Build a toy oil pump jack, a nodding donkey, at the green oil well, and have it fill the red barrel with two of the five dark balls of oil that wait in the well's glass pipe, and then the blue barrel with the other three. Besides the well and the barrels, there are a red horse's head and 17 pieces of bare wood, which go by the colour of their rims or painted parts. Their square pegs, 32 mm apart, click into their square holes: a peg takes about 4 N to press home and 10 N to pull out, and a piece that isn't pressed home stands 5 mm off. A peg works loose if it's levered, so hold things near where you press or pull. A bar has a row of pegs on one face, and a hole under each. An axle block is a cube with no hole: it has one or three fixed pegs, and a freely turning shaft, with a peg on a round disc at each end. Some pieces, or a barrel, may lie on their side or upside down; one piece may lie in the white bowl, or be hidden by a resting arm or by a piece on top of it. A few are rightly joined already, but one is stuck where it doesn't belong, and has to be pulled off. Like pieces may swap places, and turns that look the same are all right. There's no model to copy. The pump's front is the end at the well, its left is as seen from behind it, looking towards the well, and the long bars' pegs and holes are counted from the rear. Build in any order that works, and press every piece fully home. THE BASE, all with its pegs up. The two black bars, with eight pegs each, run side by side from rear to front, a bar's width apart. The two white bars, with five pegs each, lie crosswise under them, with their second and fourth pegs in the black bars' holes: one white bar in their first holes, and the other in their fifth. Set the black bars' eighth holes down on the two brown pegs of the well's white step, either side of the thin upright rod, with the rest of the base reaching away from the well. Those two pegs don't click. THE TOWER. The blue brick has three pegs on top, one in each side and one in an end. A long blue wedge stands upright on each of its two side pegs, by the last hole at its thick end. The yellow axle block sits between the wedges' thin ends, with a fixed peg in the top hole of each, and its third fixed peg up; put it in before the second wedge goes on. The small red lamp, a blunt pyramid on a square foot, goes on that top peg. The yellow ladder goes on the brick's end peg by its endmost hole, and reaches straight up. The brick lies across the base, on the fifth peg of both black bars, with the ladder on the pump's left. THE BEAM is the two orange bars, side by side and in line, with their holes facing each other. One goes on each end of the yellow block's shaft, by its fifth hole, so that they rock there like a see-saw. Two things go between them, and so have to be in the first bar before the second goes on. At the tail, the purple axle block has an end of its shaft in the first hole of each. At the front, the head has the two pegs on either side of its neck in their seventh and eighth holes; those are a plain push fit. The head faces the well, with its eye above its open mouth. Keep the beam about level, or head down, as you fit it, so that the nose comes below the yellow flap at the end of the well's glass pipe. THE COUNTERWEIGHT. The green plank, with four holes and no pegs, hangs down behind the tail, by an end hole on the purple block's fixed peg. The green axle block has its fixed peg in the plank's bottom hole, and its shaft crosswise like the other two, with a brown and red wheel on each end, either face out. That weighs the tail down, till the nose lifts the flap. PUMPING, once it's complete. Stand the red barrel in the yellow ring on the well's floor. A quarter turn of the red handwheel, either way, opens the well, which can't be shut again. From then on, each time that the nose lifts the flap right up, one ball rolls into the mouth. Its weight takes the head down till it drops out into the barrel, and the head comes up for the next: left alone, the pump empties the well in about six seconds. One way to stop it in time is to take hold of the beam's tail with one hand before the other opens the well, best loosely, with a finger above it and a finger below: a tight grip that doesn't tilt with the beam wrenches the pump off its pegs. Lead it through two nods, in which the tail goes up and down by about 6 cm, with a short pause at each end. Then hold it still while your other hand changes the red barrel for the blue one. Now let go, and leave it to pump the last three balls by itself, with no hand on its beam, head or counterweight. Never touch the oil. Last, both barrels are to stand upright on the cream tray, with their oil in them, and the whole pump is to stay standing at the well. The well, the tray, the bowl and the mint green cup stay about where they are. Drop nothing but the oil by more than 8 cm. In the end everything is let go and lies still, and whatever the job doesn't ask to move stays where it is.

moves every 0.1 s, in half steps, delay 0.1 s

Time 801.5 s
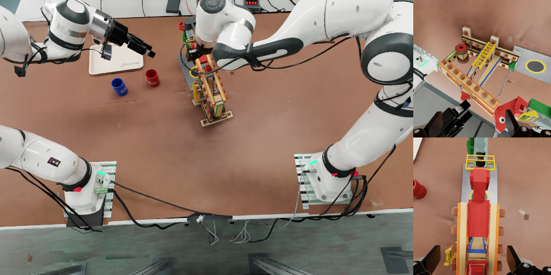C567 R494691420491595531593498535090e603595348 L446678415578563497467545583085e369586312

L467588548525514515500
L465586548523514515500
L465584548523516517500
L465582548523516517500
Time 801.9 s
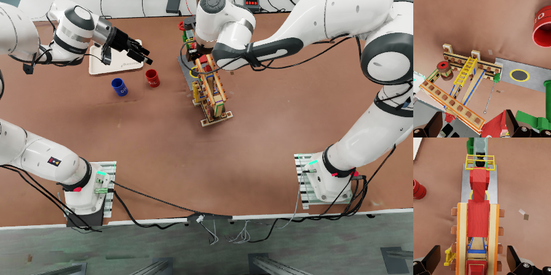C567 R494691420491595531594497535090e603595348 L440691419572569499469534589085e371587318

L467578550523516517500
L467578554523516515500
L467580554523518517500
L467582554523518517500
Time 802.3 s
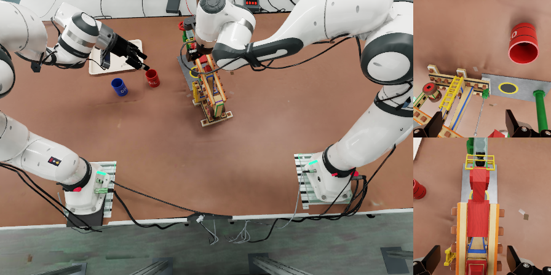C567 R494691420491595531593497535090e603595348 L433704423566575500473523593085e373588325

L467584556521518517500
L467584556521518517500
L467582554521518517500
L477558547515514513500
